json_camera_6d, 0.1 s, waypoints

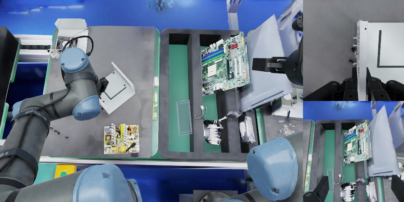R 301 -88 608, 2 -18 98, 100 4 -1, 88. L -212 -13 977, 0 32 95, 75 -63 22, 12. Camera 992, 0 -32 -95
{"right": {"position": [0.301, -0.088, 0.608], "rotation": [0.033, -0.984, -0.177, 0.999, 0.036, -0.015], "gripper": 0.088}, "left": {"position": [-0.212, -0.013, 0.977], "rotation": [-0.666, -0.705, 0.242, 0.746, -0.630, 0.215], "gripper": 0.012}}

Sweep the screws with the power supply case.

{"right": {"position": [0.301, -0.088, 0.608], "rotation": [0.033, -0.984, -0.177, 0.999, 0.036, -0.015], "gripper": 0.088}, "left": {"position": [-0.237, 0.008, 0.970], "rotation": [-0.672, -0.702, 0.237, 0.741, -0.636, 0.217], "gripper": 0.011}}
